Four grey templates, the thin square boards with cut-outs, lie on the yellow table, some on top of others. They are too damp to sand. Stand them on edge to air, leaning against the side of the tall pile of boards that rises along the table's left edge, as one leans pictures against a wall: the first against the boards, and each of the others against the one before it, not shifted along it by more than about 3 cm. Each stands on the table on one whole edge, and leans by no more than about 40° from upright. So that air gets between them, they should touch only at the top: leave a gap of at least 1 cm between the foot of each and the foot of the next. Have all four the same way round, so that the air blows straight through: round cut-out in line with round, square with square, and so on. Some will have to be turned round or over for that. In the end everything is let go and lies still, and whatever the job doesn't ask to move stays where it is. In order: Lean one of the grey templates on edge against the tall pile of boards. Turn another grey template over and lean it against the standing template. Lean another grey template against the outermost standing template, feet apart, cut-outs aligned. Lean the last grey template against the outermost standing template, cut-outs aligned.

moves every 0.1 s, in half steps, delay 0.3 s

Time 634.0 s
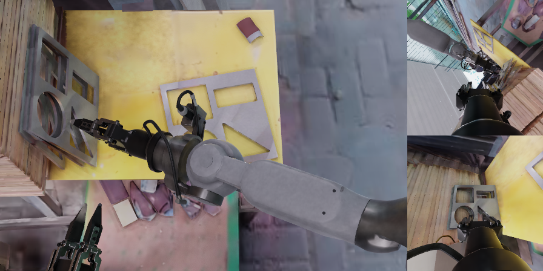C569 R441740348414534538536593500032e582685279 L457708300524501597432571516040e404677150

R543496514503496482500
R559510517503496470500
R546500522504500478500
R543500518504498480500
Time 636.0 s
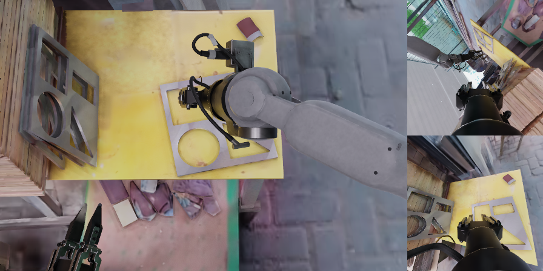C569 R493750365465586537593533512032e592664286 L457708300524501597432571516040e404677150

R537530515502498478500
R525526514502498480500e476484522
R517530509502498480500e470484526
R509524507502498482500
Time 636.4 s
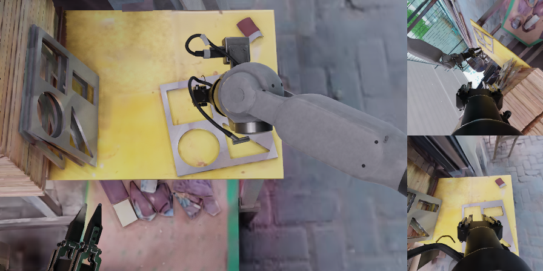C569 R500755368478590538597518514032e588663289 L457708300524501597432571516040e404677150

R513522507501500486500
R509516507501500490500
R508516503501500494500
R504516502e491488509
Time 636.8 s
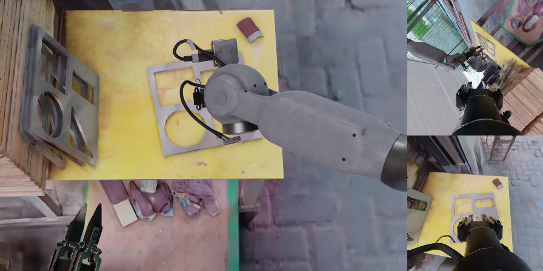C569 R503760370489592539599505516032e583661293 L457708300524501597432571516040e404677150

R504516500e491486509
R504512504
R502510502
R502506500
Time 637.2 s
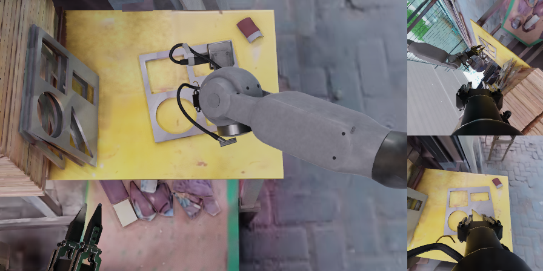C569 R504763370492592539599502516032e581661294 L457708300524501597432571516040e404677150

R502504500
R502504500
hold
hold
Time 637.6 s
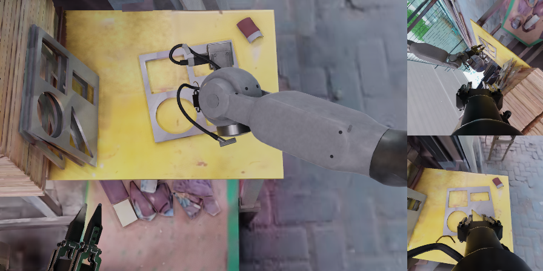C569 R504764371492592539599502516032e580660295 L457708300524501597432571516040e404677150

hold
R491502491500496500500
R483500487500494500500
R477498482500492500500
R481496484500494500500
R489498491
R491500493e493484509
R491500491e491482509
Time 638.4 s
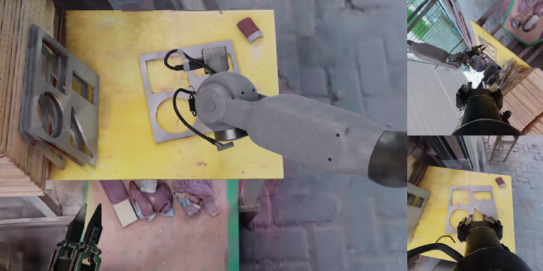C569 R501765369491592539598502519032e579660295 L457708300524501597432571516040e404677150

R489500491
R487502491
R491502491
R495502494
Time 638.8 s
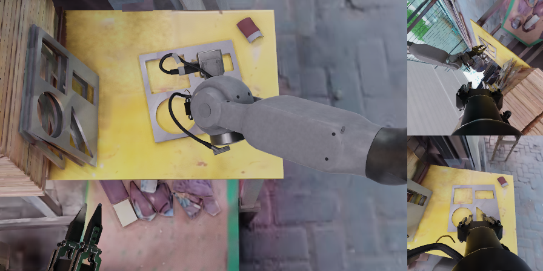C569 R499765367491592539598502520032e578658296 L457708300524501597432571516040e404677150

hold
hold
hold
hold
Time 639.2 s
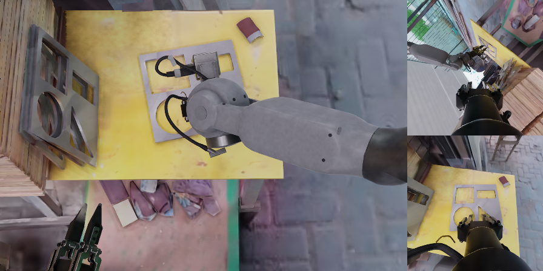C569 R498765367490592539598502520032e577658296 L457708300524501597432571516040e404677150

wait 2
R498502496
R497504494
R498506496
R498506498
R500506500
R500508502
R502508504
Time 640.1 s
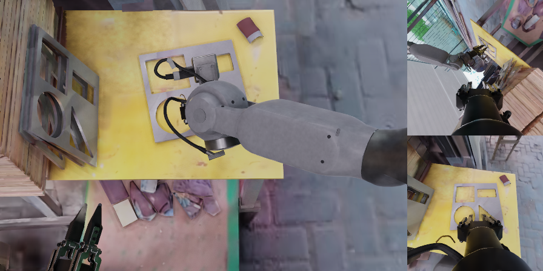C569 R497766365491592539598502520032e577659296 L457708300524501597432571516040e404677150

R502506502e494492505
R502508502e494492505
R500500500
R500500500
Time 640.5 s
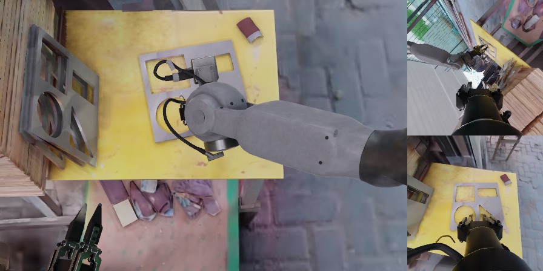C569 R497767366490592539598502520032e577659296 L457708300524501597432571516040e404677150

hold
hold
R502500500500500500467
R502500500500500500467
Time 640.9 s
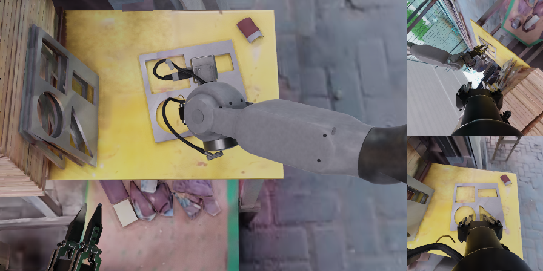C569 R497767366490592539598502520032e576658297 L457708300524501597432571516040e404677150

R502500500500500500479
R502498502500500500487
R500498502500500500487
R500500500500500500487
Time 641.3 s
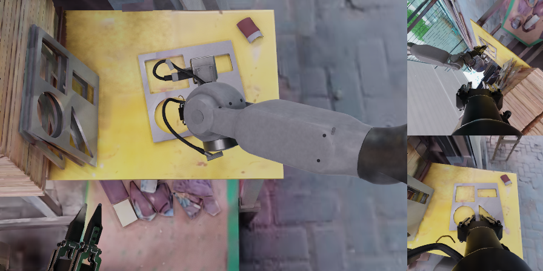C569 R497767366490592539598502520013e576658297 L457708300524501597432571516040e404677150

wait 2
R498472500500500502490
R496446500500500504490
R480438500501502514490
R466448493500504522490
R455464482498504528490
R445468481497506534490
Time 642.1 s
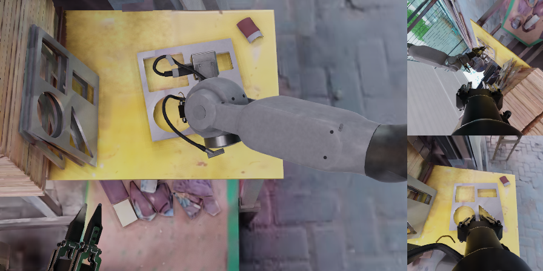C569 R496761365488592538598504520013e578656297 L457708300524501597432571516040e404677150

R444472479495506536490
R446472479495506534490
R447472482497506534490e524536472
R446472479497504536490e523542470
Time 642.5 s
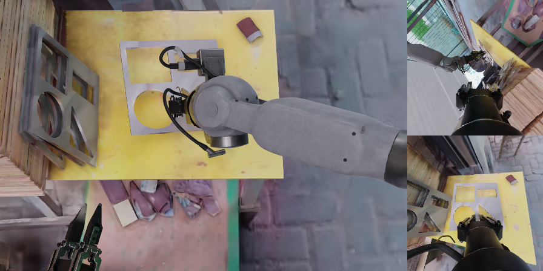C569 R486754362470588537595526516013e584656294 L457708300524501597432571516040e404677150

R448474480495506536490
R447470482495506534490
R445468481497506536490
R447470482497506536490
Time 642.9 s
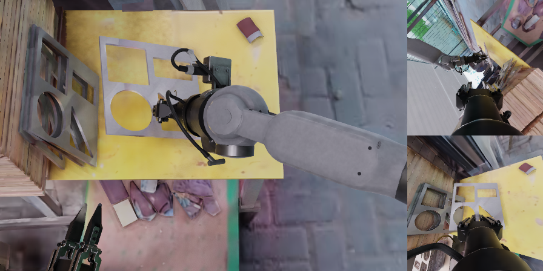C569 R474748357450579536586549511013e589663289 L457708300524501597432571516040e404677150

R450474480495506534490
R447470482495506534490e500548472
R445472481495506534490e495552469
R443474481497506534490
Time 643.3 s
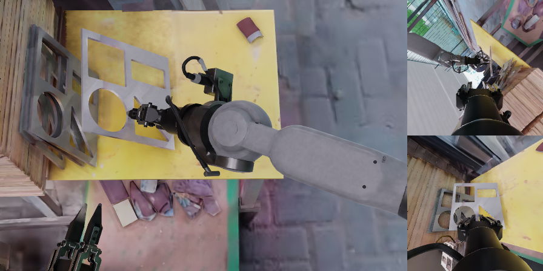C569 R463742353433565536571570506013e590669284 L457708300524501597432571516040e404677150

R447486486498504524490
R456500492499502514490
R464500499499502510490
R474504504
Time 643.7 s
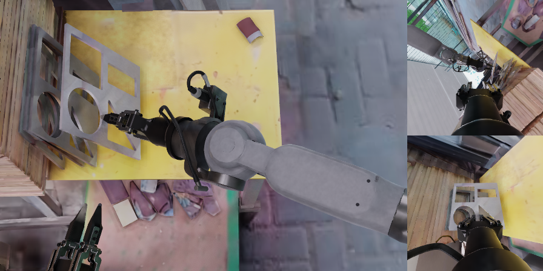C569 R451737349421549537553585501013e589678280 L457708300524501597432571516040e404677150

R480506504
R482506502e482518497
R486506503e486516495
R488504503
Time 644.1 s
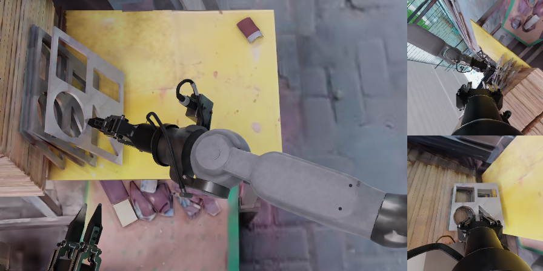C569 R444738348419545538548588499013e584682280 L457708300524501597432571516040e404677150

R490502505
R488502503
R488504503
R492502503
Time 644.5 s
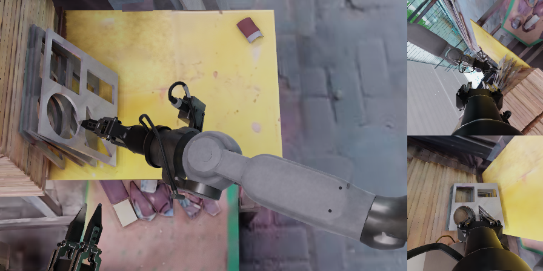C569 R441740348419545538548588499013e582684280 L457708300524501597432571516040e404677150

R498502504
hold
hold
R500496502
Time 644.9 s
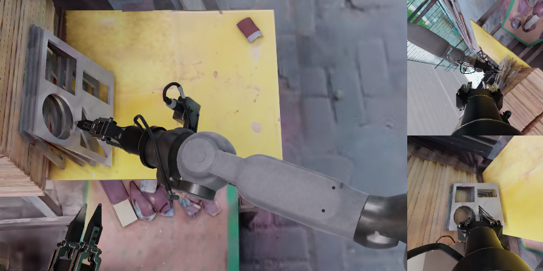C569 R440741348419545538548588499013e580685280 L457708300524501597432571516040e404677150

R500496502
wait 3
R500502502
R500504500
R500510500
R498510500
R500510500
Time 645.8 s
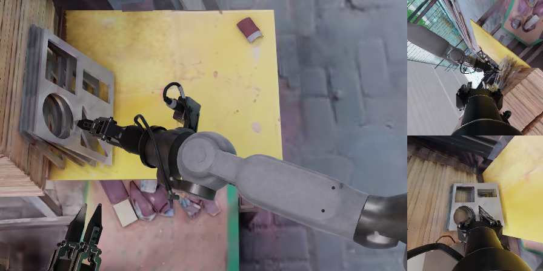C569 R440741348419544538548588500013e580685280 L457708300524501597432571516040e404677150

R500510500
R500512500
R500512500
R500514498
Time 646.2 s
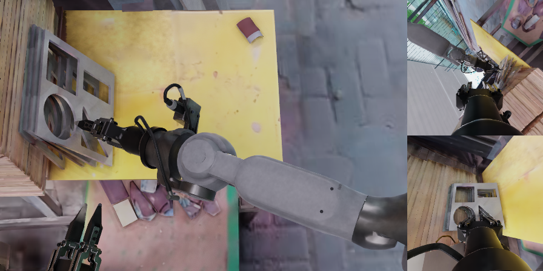C569 R440742348419544538548588500013e579685280 L457708300524501597432571516040e404677150

R500514498
R500500500
R500500500500500500490
hold
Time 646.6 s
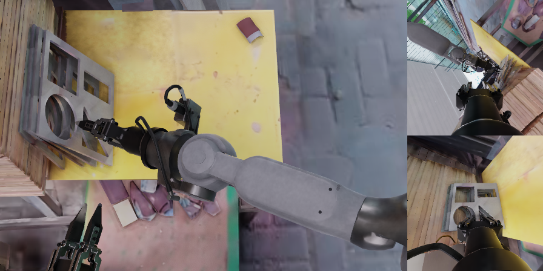C569 R440743349419544538547588500013e579686280 L457708300524501597432571516040e404677150

hold
hold
R500502500500500500518
R502502500500500500518
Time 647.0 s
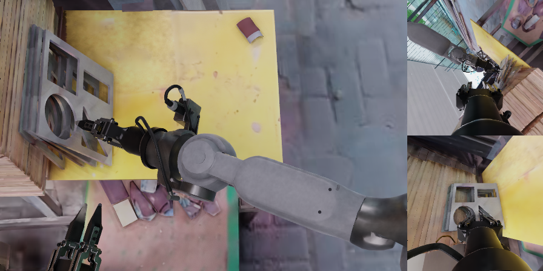C569 R439743349419543538547588500013e579686280 L457708300524501597432571516040e404677150

R500502500500500500515
R502502500500500500505
R520492496
R539482493
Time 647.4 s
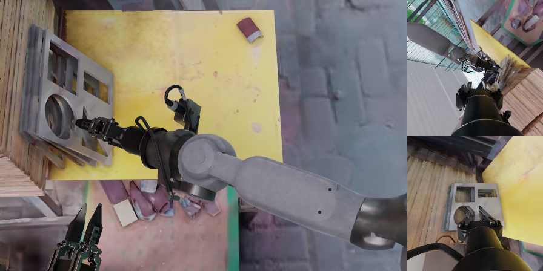C569 R439743349418543538547588500028e579686279 L457708300524501597432571516040e404677150

R549470494
R543460492
R541444493
R539434493
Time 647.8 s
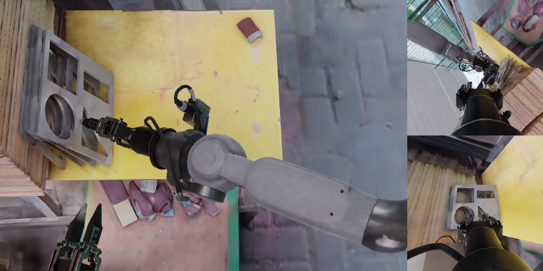C569 R445741348419543539547588500030e584684278 L457708300524501597432571516040e404677150

R539422493500500500514e544480480
R537418491500500500514e542484475
R521450494500500502510
R504484494
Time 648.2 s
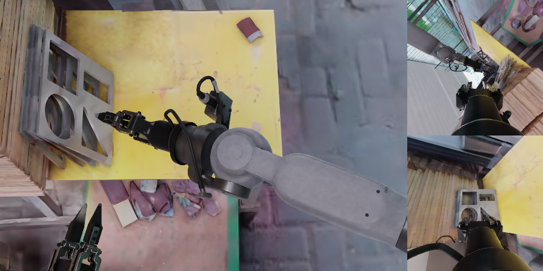C569 R453730347419544539547588500033e593679276 L457708300524501597432571516040e404677150

R498502496
hold
hold
hold
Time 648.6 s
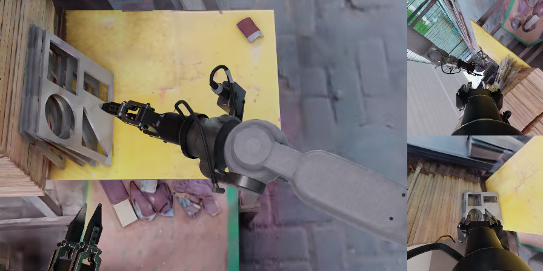C569 R457721347419543539547588501045e597677273 L457708300524501597432571516040e404677150

hold
hold
hold
hold
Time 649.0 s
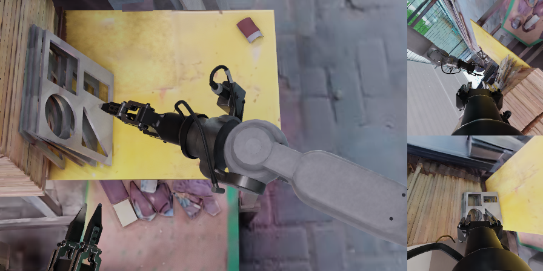C569 R457721347419543539547588500045e597677273 L457708300524501597432571516040e404677150

hold
hold
hold
hold
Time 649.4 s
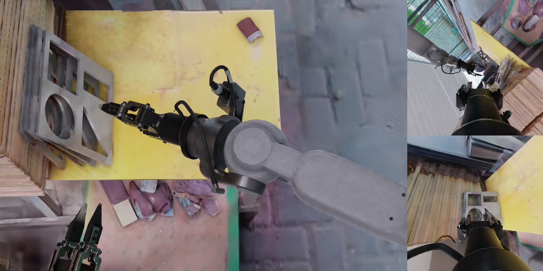C569 R457721346418543539547588500045e597677273 L457708300524501597432571516040e404677150

hold
hold
hold
hold
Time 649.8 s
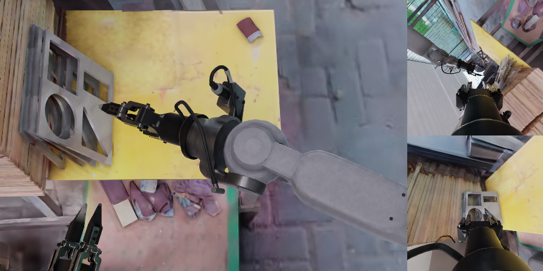C569 R457722346419543539547588500045e597677273 L457708300524501597432571516040e404677150

done
